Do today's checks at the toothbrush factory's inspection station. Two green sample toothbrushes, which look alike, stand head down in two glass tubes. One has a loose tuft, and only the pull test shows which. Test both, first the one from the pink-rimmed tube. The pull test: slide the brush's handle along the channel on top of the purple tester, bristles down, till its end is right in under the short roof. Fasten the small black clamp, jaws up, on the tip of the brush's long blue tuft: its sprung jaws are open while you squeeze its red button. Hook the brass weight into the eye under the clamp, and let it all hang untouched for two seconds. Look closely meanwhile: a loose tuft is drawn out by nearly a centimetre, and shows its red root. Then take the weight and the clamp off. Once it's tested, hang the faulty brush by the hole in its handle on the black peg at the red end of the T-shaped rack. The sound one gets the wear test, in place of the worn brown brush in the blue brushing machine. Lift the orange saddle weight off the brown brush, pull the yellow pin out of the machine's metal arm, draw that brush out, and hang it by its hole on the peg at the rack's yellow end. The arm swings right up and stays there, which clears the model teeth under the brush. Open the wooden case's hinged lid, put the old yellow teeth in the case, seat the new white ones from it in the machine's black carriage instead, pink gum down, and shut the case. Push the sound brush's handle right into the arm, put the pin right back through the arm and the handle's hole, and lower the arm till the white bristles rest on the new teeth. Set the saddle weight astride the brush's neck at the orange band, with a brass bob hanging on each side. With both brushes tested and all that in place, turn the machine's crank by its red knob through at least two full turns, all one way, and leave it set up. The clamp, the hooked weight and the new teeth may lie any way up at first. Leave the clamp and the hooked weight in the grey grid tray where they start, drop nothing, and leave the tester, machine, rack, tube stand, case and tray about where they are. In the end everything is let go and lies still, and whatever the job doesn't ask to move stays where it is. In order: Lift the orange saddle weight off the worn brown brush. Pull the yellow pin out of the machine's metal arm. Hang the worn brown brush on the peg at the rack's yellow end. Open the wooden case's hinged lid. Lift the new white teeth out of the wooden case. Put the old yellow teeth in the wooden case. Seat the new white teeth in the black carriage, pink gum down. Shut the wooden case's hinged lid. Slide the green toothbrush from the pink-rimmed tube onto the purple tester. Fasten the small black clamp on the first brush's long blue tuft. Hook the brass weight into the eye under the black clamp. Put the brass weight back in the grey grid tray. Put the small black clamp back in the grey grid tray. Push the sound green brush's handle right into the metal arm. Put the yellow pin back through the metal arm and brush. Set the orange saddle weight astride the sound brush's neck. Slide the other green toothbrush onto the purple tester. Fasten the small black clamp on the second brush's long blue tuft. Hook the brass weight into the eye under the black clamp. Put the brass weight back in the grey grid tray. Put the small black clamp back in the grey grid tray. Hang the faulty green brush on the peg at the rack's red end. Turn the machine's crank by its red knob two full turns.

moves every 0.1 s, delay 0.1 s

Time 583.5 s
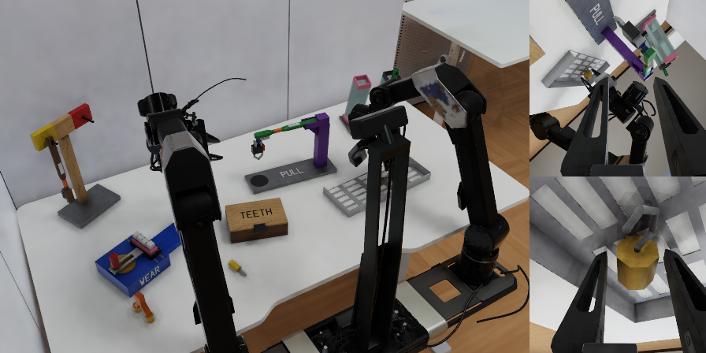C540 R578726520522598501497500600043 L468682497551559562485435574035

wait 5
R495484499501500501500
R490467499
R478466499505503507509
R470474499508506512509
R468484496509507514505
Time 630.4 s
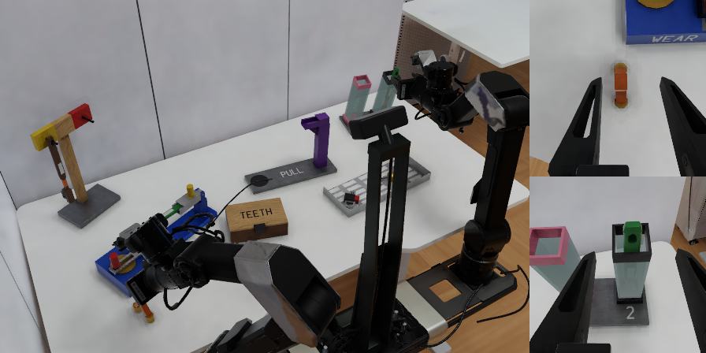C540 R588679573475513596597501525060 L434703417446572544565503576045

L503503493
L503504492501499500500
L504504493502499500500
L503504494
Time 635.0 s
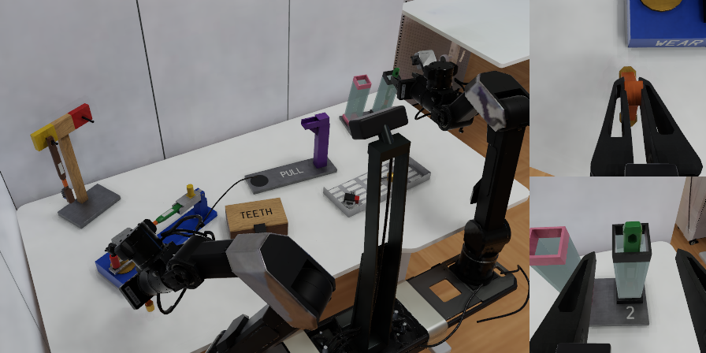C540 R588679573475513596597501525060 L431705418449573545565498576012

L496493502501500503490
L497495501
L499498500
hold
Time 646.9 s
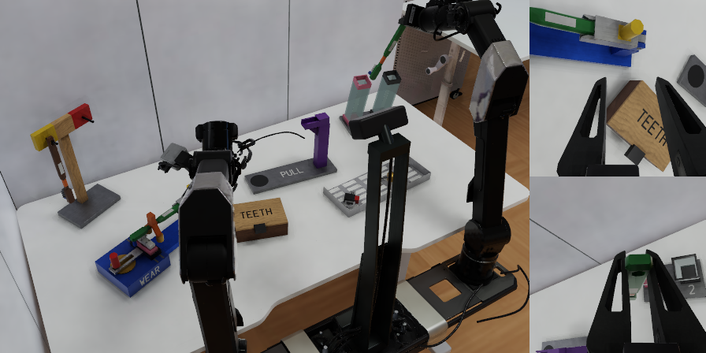C540 R580641571458544579587544522016 L461686470470571563550456574038

R484506492491500508490 L527492513506501491500
R480509490489499510490 L531490515508499489500
R481508491491499508490 L527492514507500490500
R481510490491500508490 L528493513506501491500
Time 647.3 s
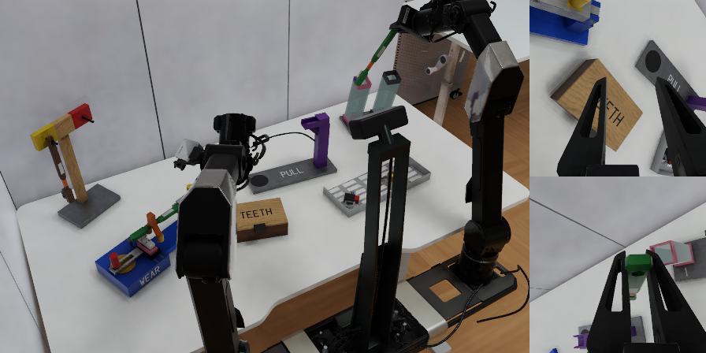C540 R574644568452549573581557515016 L472682475479568570542442569038

R478512487488500509490 L530491515507499489500
R481511488490499507490 L527492513506500491500
R480509488490500507490 L527492513506500491500
R479511486488501508490 L531491515508499489500
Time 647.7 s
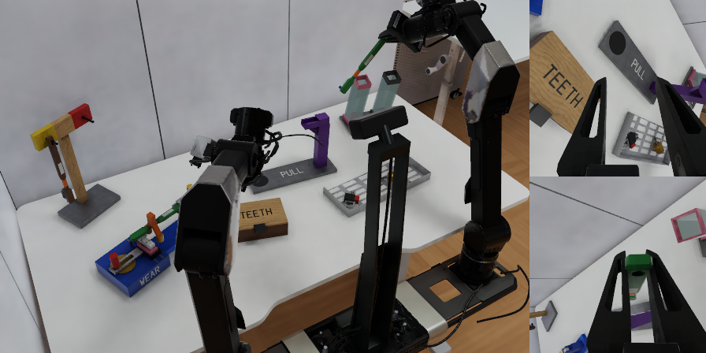C540 R567649565447553566574567504016 L482678479487563576531429564038

R481510487490500506490 L527492513507500491500
R481511486489500506490 L527494513506500491500
R479512483487501507490 L530492516508499489500
R482510485489500505490 L527494515506500492500
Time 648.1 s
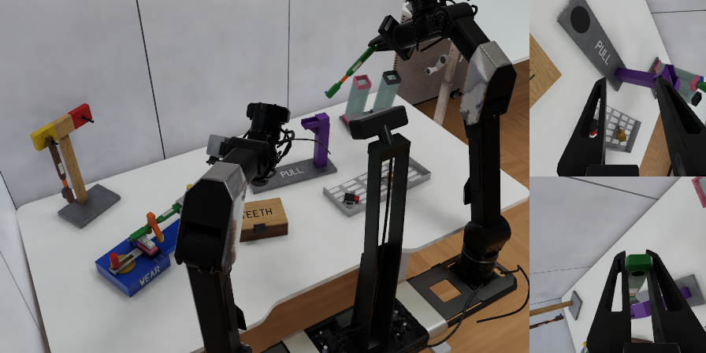C540 R559653559443558558566574491016 L493673485495555583517418555038

R482511484489500505490 L526497516506500492500
R480512482487502506490 L529496521508499489500
R482510483489501505490 L525498518506500491500
R483509482489501504490 L524501519505500492500
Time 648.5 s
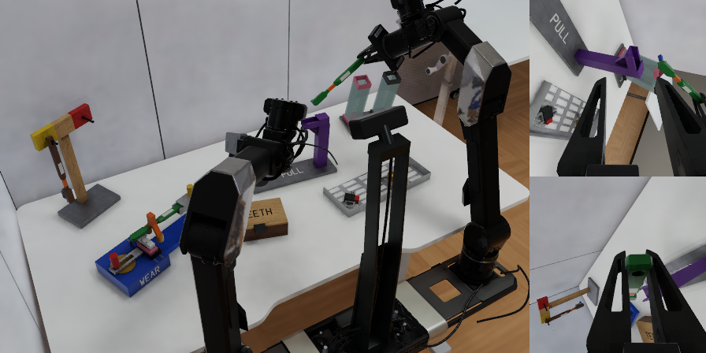C540 R553658554440563549561576477016 L502670491501546589505412546038

R483510479486502505490 L526499524507499489500
R484509482489501504490 L523501521506499491500
R483511480487502504490 L522504522505499492500
R481513475483504504490 L523502526506499490500
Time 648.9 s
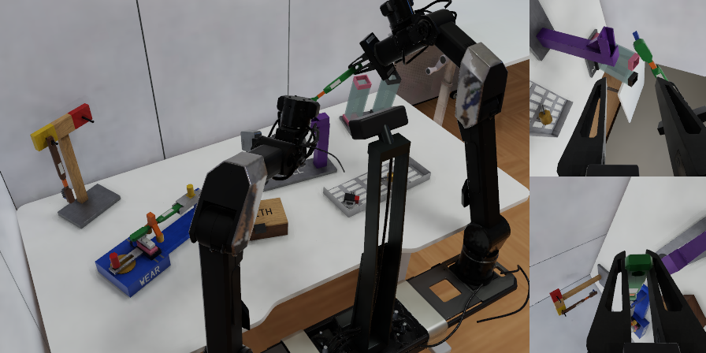C540 R548661548438566542555575463016 L510667498505538593492408538038

R479514470482503504490 L516504519503500495500
R479515469482503503490 L507508508
R481515468481504502490 L502506502
R483513469482504501490 L501503501
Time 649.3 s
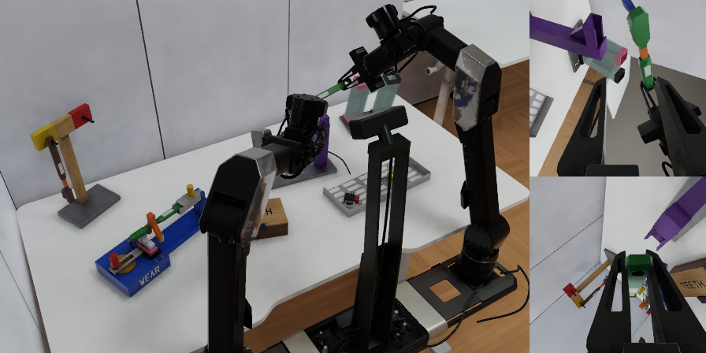C540 R539668536436572527546564438016 L515668503507534594486407534038

R489509480489502500490 L501502501
R491508482491501500490 L501502501
R491508481489503500490
R491508480490502500490
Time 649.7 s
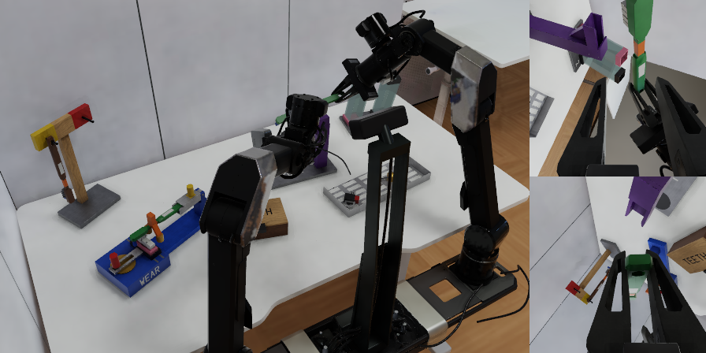C540 R536671528437575518542553426016 L515668503507534594486407534038

R493506485493502500490
R495505487494502499490
R496502489495501500490
R496502490496501500490
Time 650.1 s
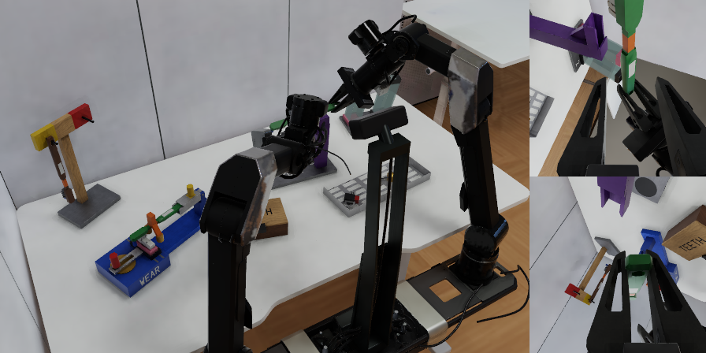C540 R533674524438577512541545420016 L515668503507534594486407534038

R497502492496501500490
R497502491496501500490
R497502492496501500490
R497502492496501499490
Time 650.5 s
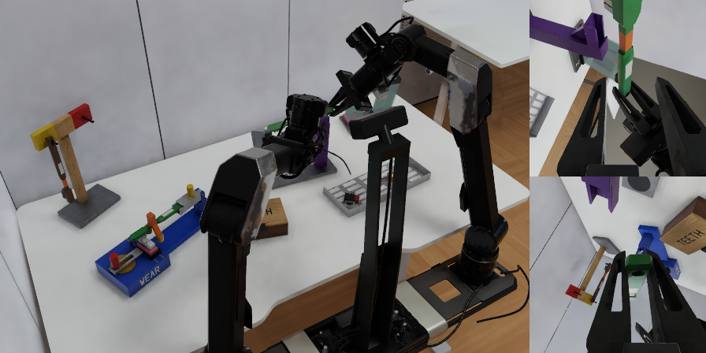C540 R532675521438578509539541417016 L515668503507534594486407534038

R498500495
R499499497
hold
hold
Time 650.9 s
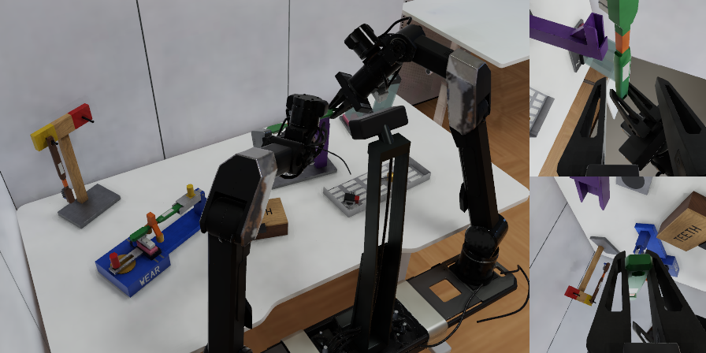C540 R532675520439579508539538416016 L515668503507534594486407534038

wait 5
L500505508500500498500
L501509514
L500512516499500497500
L499511514
L498508512
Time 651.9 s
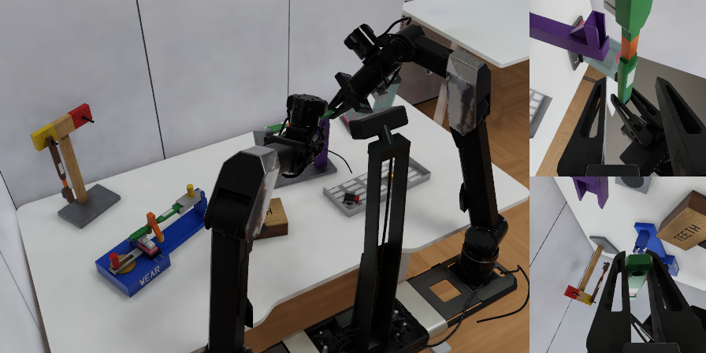C540 R532675520439579508539538416016 L516671507509534594484407535038

L499505510
L499504509
L499504508
L499504508
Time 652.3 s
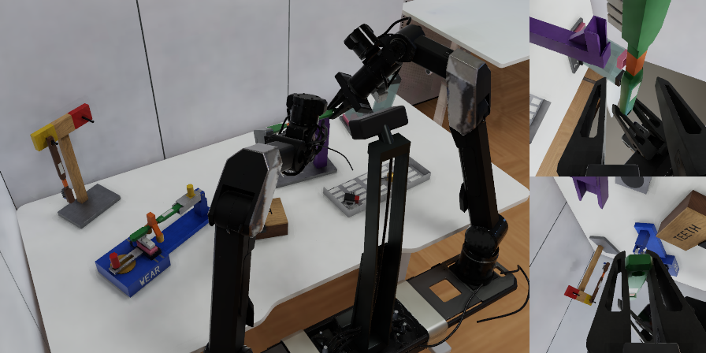C540 R532675520439579508539538416016 L516672511509534594484408535038

L499504509
L498503507
L498503503
L498501501
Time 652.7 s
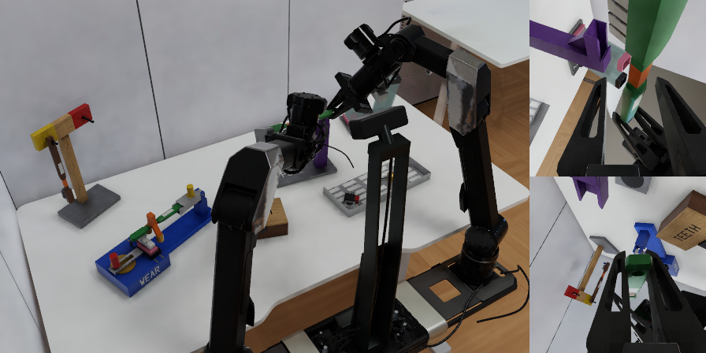C540 R532675520439579508539538416016 L516673513509534594484408535038

L498500501500500499468
L498501501500500499468
L497501501500499500482
L498500500500499500492
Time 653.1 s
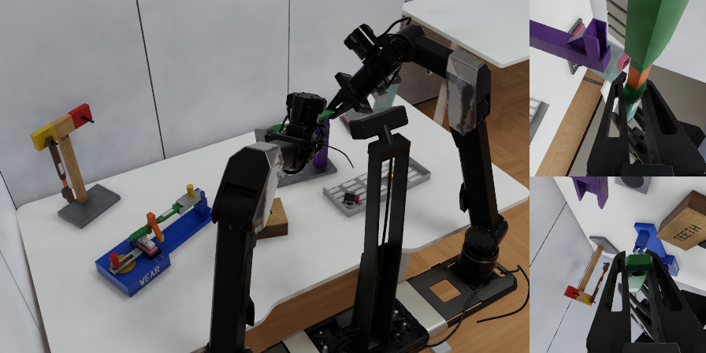C540 R532675520439579508539538416016 L517673513509534594483408535015

L498500500500500500493
L498500500500500500493
hold
hold
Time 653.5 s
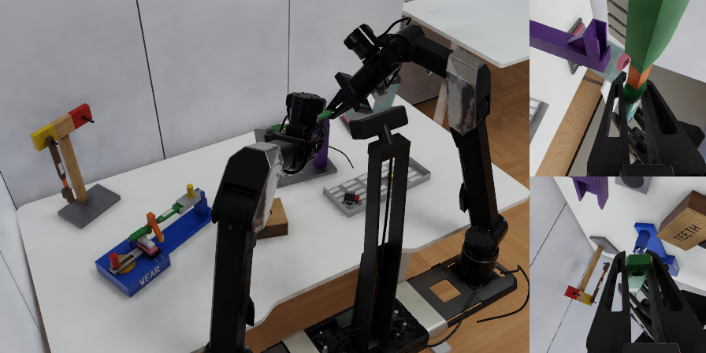C540 R532675520439579508539538416016 L517673513510534594483408535015

hold
hold
R500500500501500500520
R500499500501500500520
R500499500500499500514
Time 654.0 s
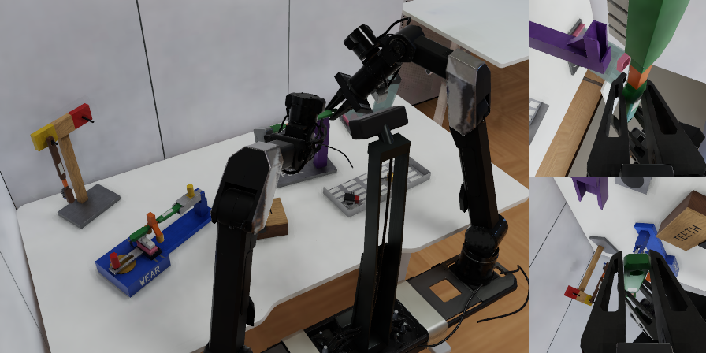C540 R532675519439579508539538416027 L516673514509534594483408535015

L503500500
L503499500
L502499500
hold
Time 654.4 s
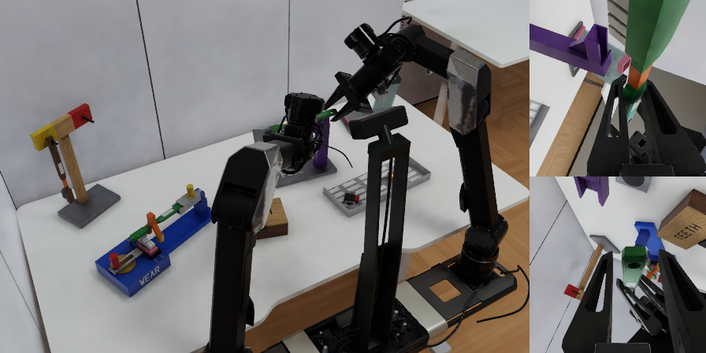C540 R532674519438578508539539416034 L515674514509534594483408535015

R507493501
R513484501501501501500
R515478501
R516476498
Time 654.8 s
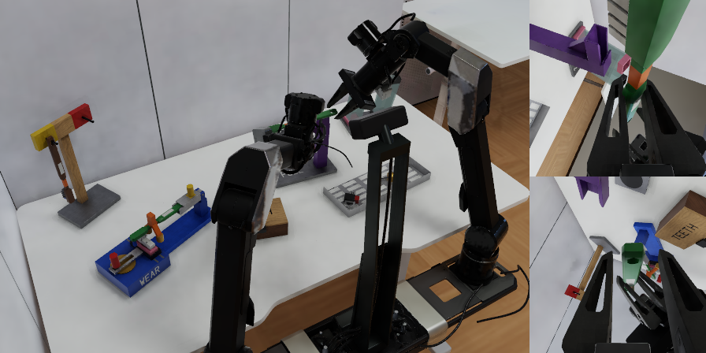C540 R536671519439579508539538416034 L515674514509534594483408535015

R510484499
R502494501
R499501501
hold
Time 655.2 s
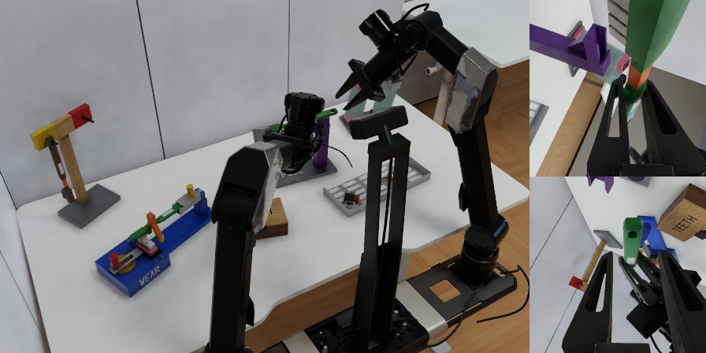C540 R538667519438578509538540416034 L515673514509534594483408535015

hold
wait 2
L486502501497500499490
L471503502493500498490
L470502503494499498490
